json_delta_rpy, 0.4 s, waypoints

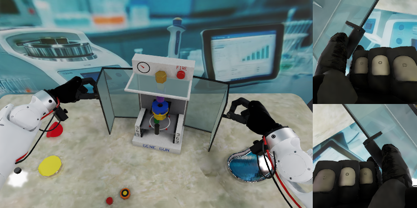R 525 -274 221, 52 80 -31, -84 54 0, 15, tips -31 -113 210, -32 -150 208, -15 -109 143, -2 -110 132, 8 -111 124. L 625 209 219, 13 -94 -30, 99 14 1, 15, tips -21 115 208, -22 151 206, -10 112 139, 3 112 130, 13 114 120. Camera 74 -14 715, 70 0 -72, -1 -100 0

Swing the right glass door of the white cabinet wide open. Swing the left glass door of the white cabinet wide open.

{"right": {"position": {"x": 16.0, "y": -8.1, "z": -1.0}, "rotation": {"roll": -1.6, "pitch": 0.8, "yaw": 2.4}, "grip": 0.00, "thumb": {"thumb_x": -0.6, "thumb_y": -0.3, "thumb_z": 0.0}, "index": {"index_x": -0.6, "index_y": -0.8, "index_z": 0.3}}, "left": {"position": {"x": 18.0, "y": 1.9, "z": -2.0}, "rotation": {"roll": 1.6, "pitch": 0.2, "yaw": -1.9}, "grip": 0.00, "thumb": {"thumb_x": -0.5, "thumb_y": 0.4, "thumb_z": -0.1}, "index": {"index_x": -0.3, "index_y": 0.4, "index_z": 0.2}}}
